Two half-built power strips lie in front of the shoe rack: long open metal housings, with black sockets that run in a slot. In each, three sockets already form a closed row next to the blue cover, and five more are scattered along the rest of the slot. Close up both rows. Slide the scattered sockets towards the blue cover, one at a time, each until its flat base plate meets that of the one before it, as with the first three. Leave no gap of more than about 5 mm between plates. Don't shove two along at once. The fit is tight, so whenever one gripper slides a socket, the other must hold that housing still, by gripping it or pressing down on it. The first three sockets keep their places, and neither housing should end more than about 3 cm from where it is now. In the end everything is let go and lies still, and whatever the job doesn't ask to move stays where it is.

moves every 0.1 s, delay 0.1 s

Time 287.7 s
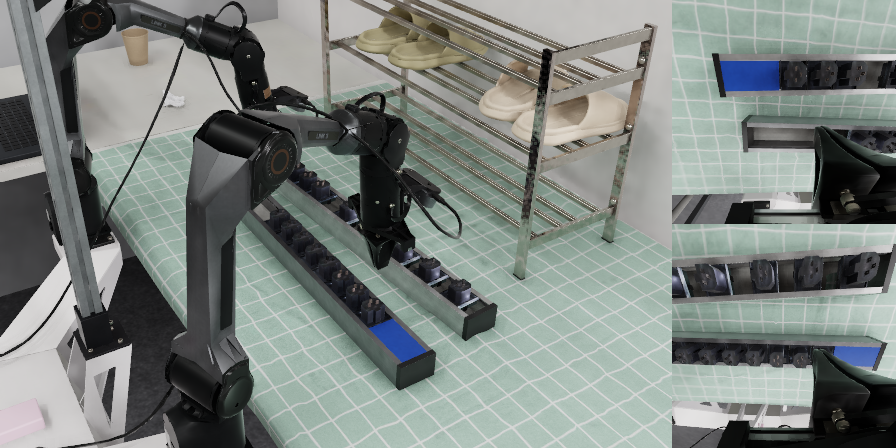C533 R517668483505600505554502416000 L471670564513599504555496416000

R497498541506500495500 L501504525500500503500
R499498537506500495500 L501504523500500503500
R498499539506500495500 L501505523500500503500
R497500541506500494500 L501505524499500504500
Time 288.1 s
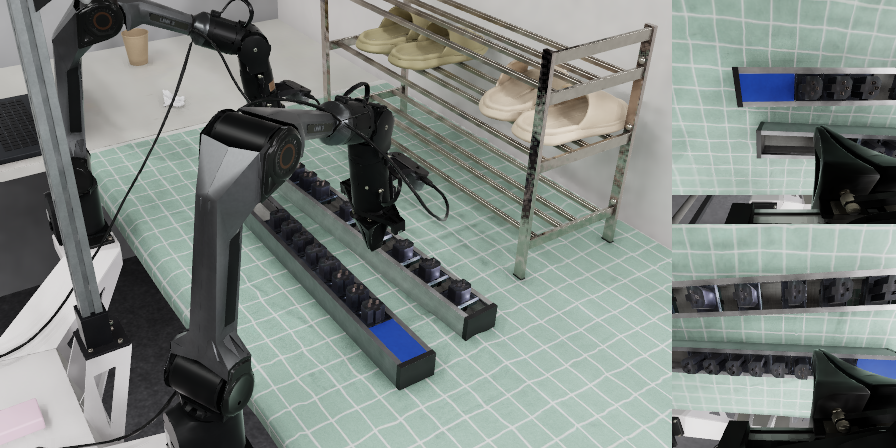C533 R516668495509599510555503416000 L471670571511599505556498417000

R498500537506500495500 L501505522499500503500
R497501539506500495500 L500506522499500503500
R497502542506500495500 L500506522500500503500
R498501538506500495500 L500506520
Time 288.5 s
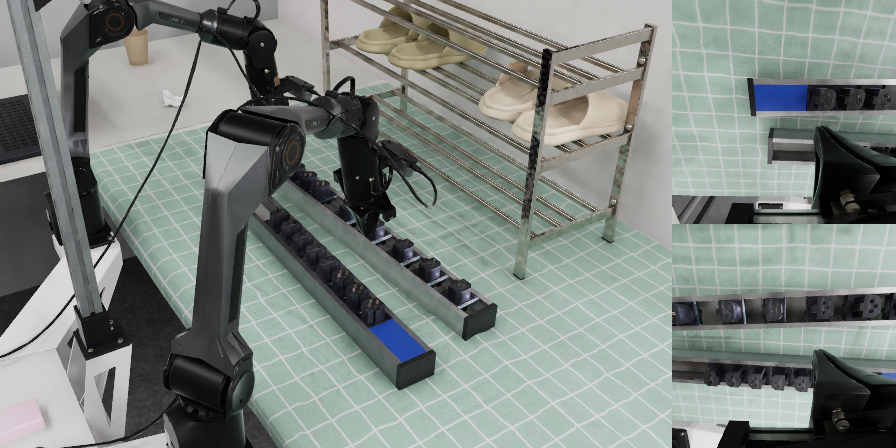C533 R514669509515598514555504417000 L472671579509599505556499417000

R497502539506499495500 L500506520500499503500
R497502538506499495500 L500506519
R498502537506500495500 L500506519
R500501525505500497500 L499506514
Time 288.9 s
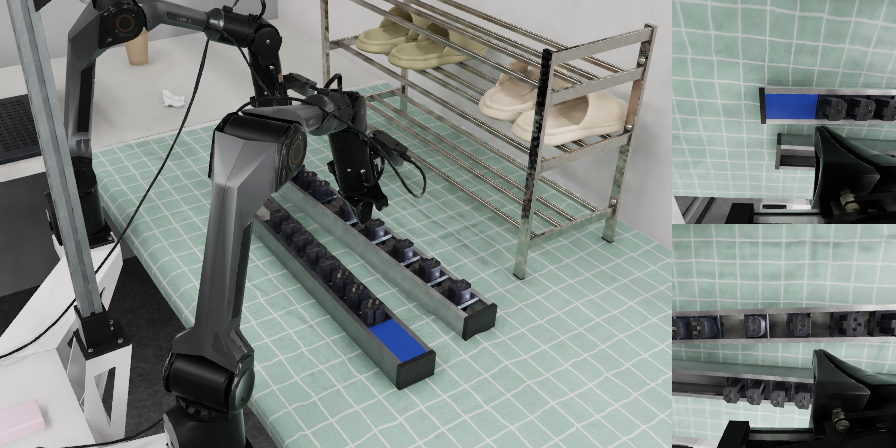C533 R513671519518597518556505417000 L473671583508600505557499418000

R500501521504500497500 L499505512
R500500520504500497500 L499505510500501503500
R500500520504500497500 L499505510
R499500518504499497500 L498506510
